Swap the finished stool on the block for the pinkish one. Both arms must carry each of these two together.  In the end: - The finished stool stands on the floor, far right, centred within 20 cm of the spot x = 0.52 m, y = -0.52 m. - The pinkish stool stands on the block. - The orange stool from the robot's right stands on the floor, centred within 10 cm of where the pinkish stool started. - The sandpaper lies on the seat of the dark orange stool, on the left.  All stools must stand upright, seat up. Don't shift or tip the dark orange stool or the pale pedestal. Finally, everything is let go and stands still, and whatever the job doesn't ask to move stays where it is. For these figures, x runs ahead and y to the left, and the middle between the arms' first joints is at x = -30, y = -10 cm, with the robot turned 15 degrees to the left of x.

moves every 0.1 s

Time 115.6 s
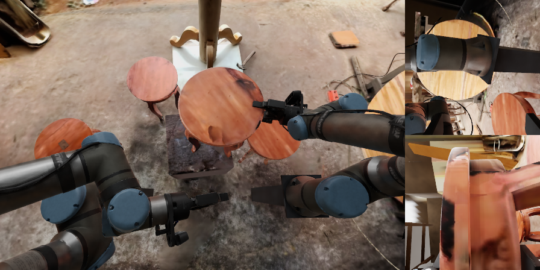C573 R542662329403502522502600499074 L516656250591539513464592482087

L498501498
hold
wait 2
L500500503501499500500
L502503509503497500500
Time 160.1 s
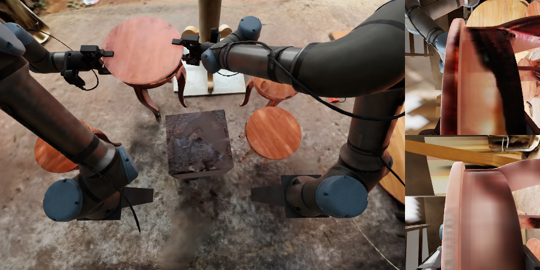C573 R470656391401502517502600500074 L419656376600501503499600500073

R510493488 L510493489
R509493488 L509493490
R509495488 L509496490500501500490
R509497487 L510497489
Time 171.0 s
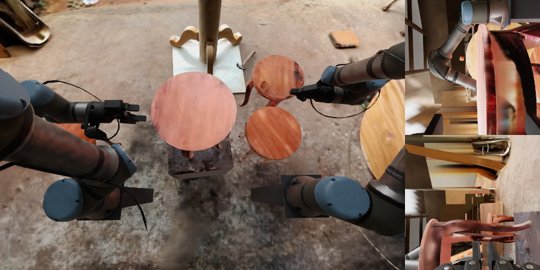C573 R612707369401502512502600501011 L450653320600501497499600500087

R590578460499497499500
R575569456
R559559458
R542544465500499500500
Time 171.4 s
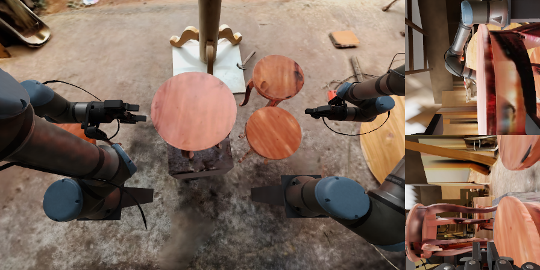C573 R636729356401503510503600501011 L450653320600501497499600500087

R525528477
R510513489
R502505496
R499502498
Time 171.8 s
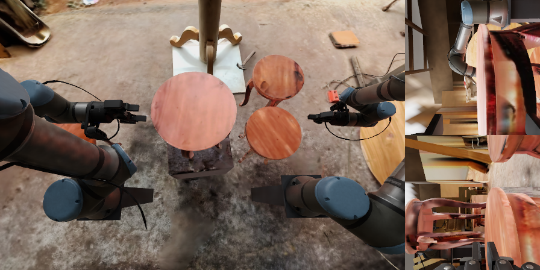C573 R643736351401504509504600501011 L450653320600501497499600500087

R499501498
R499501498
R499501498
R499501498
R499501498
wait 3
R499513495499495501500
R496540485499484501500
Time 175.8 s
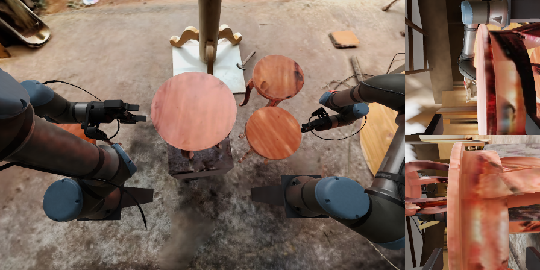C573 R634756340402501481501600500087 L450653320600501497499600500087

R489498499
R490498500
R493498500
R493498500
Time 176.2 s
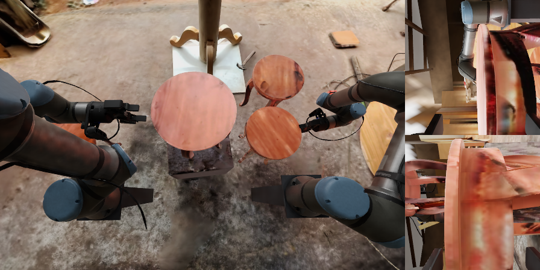C573 R630756339402501481501600500087 L450653320600501497499600500087

R493498500
R493498501
R494498501
R495498501
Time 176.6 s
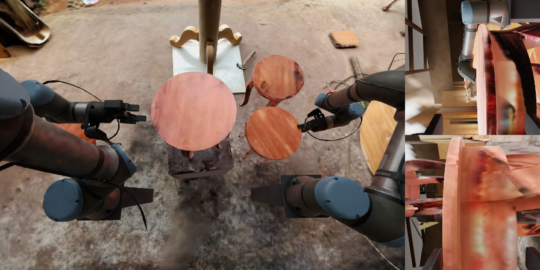C573 R628756339402501481501600500087 L450653320600501497499600500087

R495498501
R496498501
R496498501
R497498501
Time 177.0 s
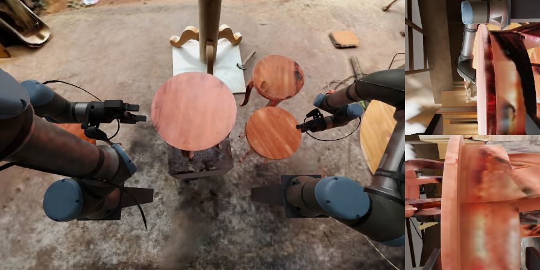C573 R626756338402501481501600500087 L450653320600501497499600500087

R497498501
R498498501
R498498501
R498498501
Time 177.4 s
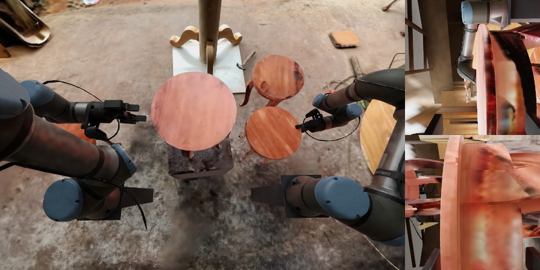C573 R625756338402501481501600500087 L450653320600501497499600500087

R498498502
R498498502
R498498502
R498498501
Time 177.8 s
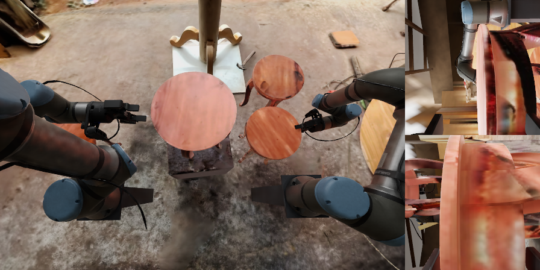C573 R624756338402501481501600500087 L450653320600501497499600500087

R498498501
R498498501
R498498501
R498498501
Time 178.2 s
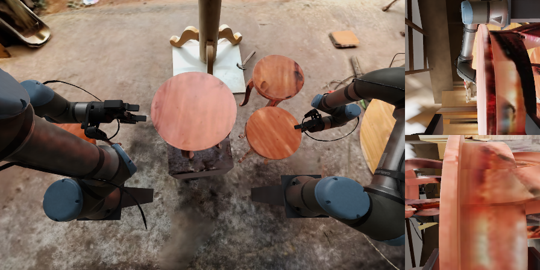C573 R623755338402501481501600500087 L450653320600501497499600500087

R499498502
R500498502
R500499502
R501499502
R501499502
R501498501
hold
hold
R501499502
R501499502
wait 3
R500499501500500499460
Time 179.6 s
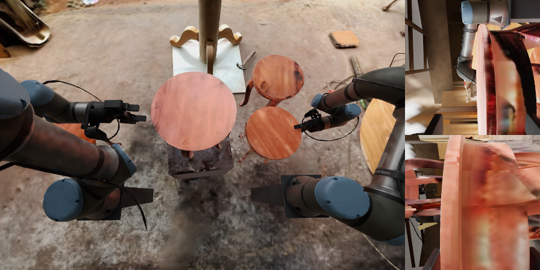C573 R623755338402501481501600500087 L450653320600501497499600500087

R500499501500500499460
R500499500500500500460
R500499500500500500460
R500499500500500500460
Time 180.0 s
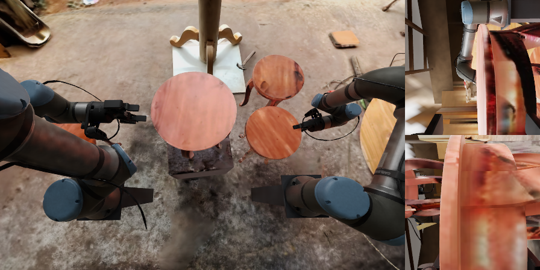C573 R623755339402502481502600501074 L450653320600501497499600500087

R499500499499500500460
hold
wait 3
R500495499
R500490499
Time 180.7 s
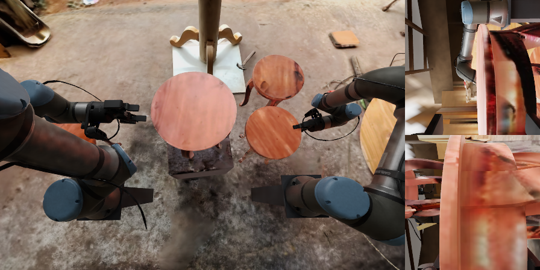C573 R623754338402502481502600500074 L450653320600501497499600500087

R500479499
R500471501
R498455502501500496490
R495444504502500492490
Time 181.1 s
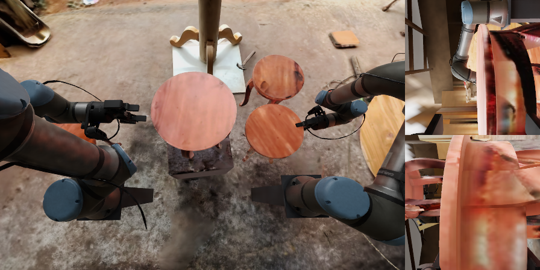C573 R622746338402502481502600500075 L450653320600501497499600500087

R491437506502499490490
R489439508502499490490
R488440507502498491490
R488440507502499492490
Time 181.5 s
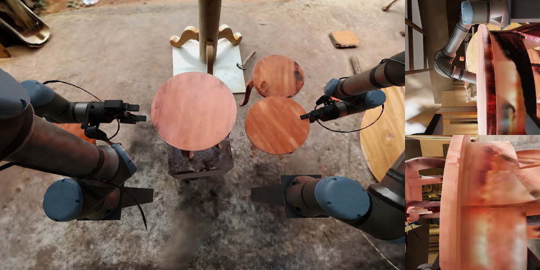C573 R618721340404516479516599503075 L450653320600501497499600500087

R488440507502499493490
R488440507502499494490
R488440508502499495490
R488440508501499496490
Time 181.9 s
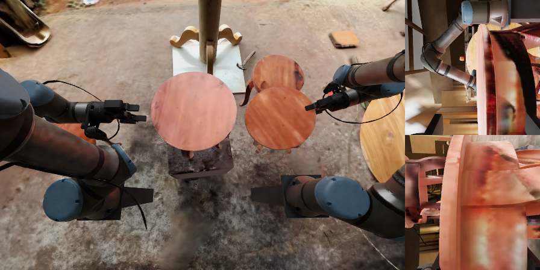C573 R614699343405524478523597505075 L450653320600501497499600500087

R487439507501499497490
R487439507501499497490
R487439507
R488440507
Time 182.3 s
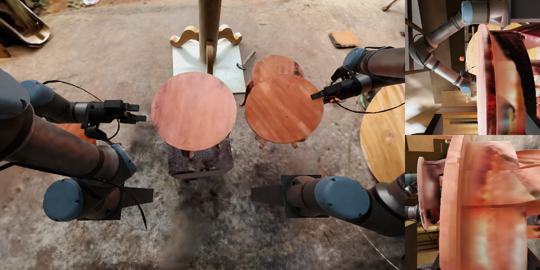C573 R610680345406527477526596506075 L450653320600501497499600500087

R488438507501499500490
R488437507
R487437507
R487438507
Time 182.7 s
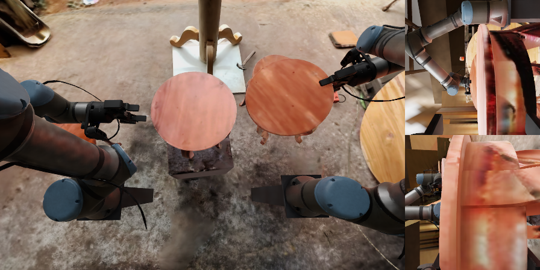C573 R605656347407527476526596506075 L450653320600501497499600500087

R485440511
R484441514
R489463511
R496483505
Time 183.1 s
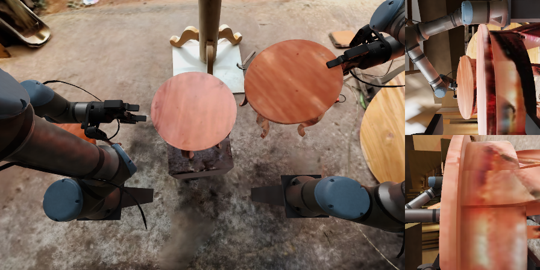C573 R600639351407527476526596506075 L450653320600501497499600500087

hold
hold
R491484513500502500490
R481468526500504500490
R479468529500504500490
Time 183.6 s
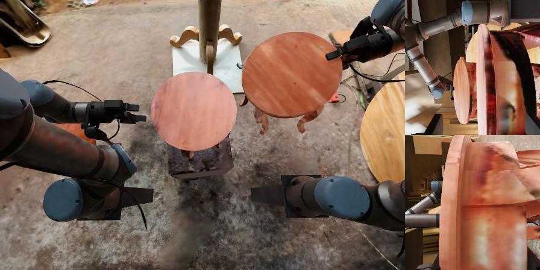C573 R596632356406527479526596505075 L450653320600501497499600500087

R486482520501503500490
R492493513
R491493514501502501490
R491493514500502501490
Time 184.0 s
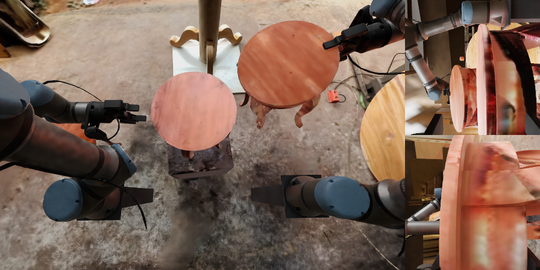C573 R593629361406527481526596505075 L450653320600501497499600500087

R491494515
R491494515500503500490
R493494513
R492496512
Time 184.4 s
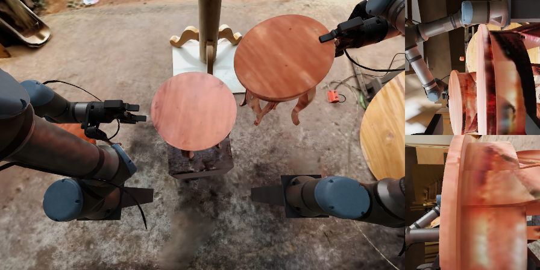C573 R590627366405526483526596504075 L450653320600501497499600500087

R492496513501501501490
R490498515500502501490
R490498515
R490498515500502500490
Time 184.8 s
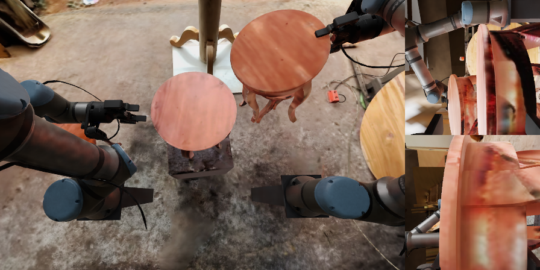C573 R587627370405526485526597503075 L450653320600501497499600500087

R490498515
R490497516501503500490
R491498513
R490498513501502501490
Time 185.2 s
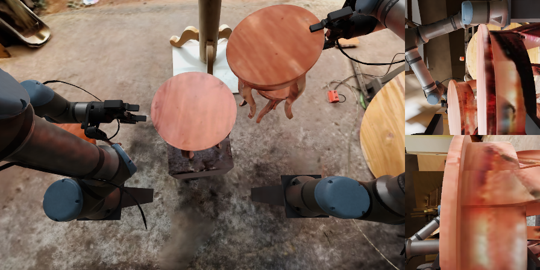C573 R584627375404526487526597503075 L450653320600501497499600500087

R490498512500501502490
R488499515
R489501515500502502490
R489500514
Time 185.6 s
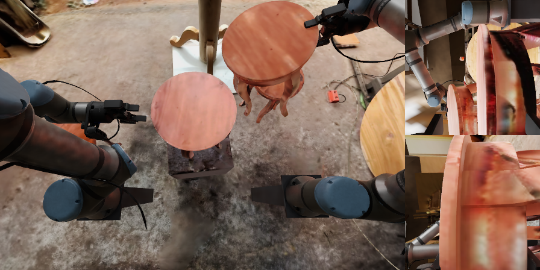C573 R580627379404524488524597502075 L450653320600501497499600500087

R489500514
R488501514500501502490
R491500512
R491500511
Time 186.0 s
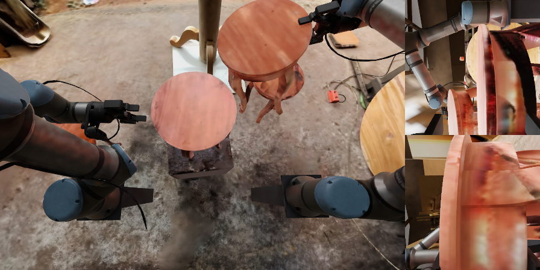C573 R576628383403523489523597501075 L450653320600501497499600500087

R491500511501501502490
R488502514
R488502514501501503490
R487502514500501503490
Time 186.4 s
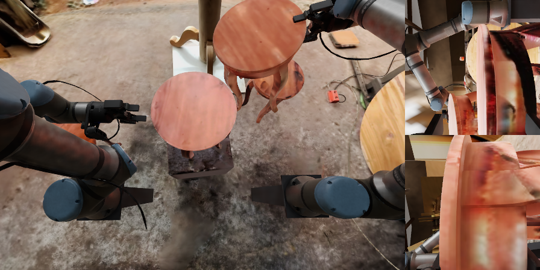C573 R573629387403520490520598501075 L450653320600501497499600500087

R488501513500501503490
R488501513500501503490
R490501511
R490501511501501502490
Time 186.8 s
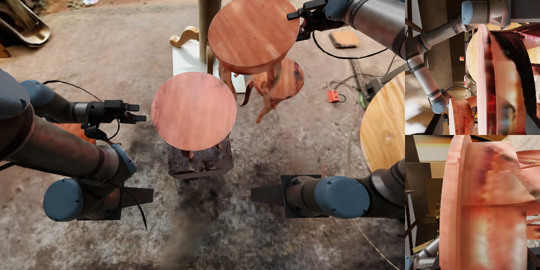C573 R569630391402518490518598501075 L450653320600501497499600500087

R490502511501501502490
R488503512500501503490
R487504512500501504490
R487503513500501504490
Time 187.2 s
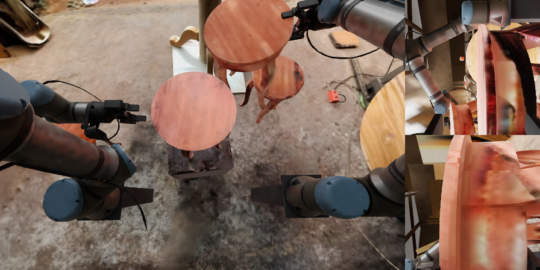C573 R565632394401514491514599500075 L450653320600501497499600500087

R488503513501501503490
R488503513501500503490
R489502511
R489502510501500503490
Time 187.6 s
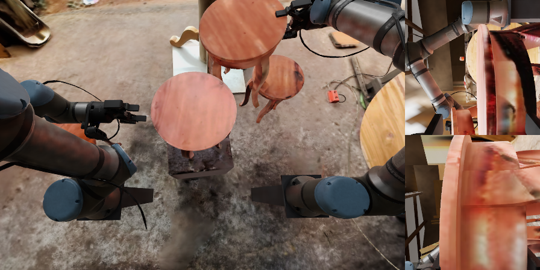C573 R561634398401512491512599500075 L450653320600501497499600500087

R489503510500501503490
R488504511500501503490
R487504512500501503490
R488503512
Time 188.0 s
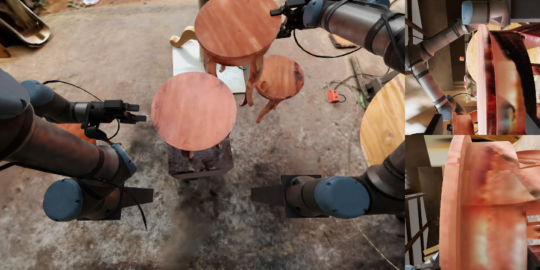C573 R557636401401509492509600500075 L450653320600501497499600500087

R488505511500500503490
R488503512501500503490
R490502509501500503490
R490502509
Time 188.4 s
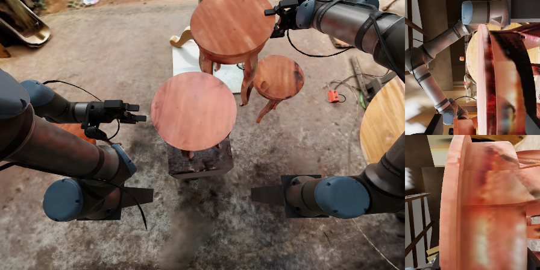C573 R553638405401506491506600500075 L450653320600501497499600500087

R489504509500501502490
R487505511501501503490
R487505511501501503490
R488505510501501503490
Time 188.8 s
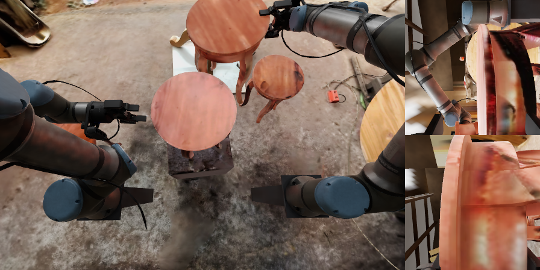C573 R549641408400503492503600500075 L450653320600501497499600500087

R488505511
R488504510500501503490
R490503509
R489504508500500502490
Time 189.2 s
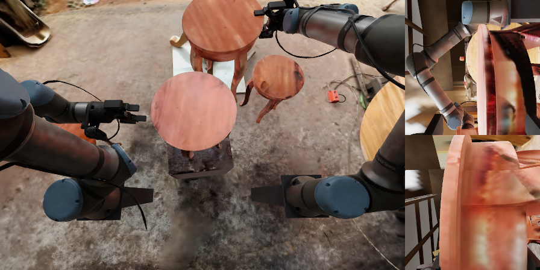C573 R545643410400501492501600499075 L450653320600501497499600500087

R489504508501500502490
R487506509
R488506509501501503490
R488506509501501503490
